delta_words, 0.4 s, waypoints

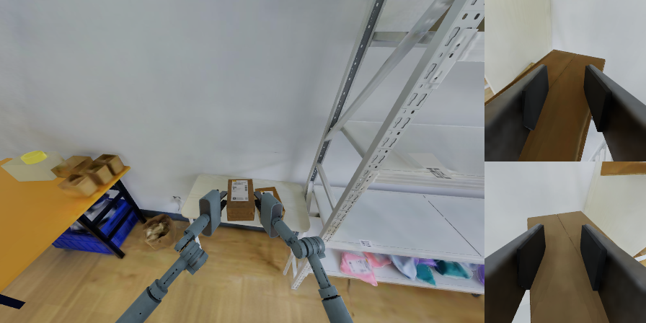R 74 604 513, -35 28 90, 1 96 -29, 37. L -75 599 509, 31 36 88, 0 -92 38, 38. Base. Camera 883, 1 61 80, 100 -1 0

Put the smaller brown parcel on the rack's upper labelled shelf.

R right 1 up 1 away 1 close 1 L right 0 tipaway 0 close 1 B484488496
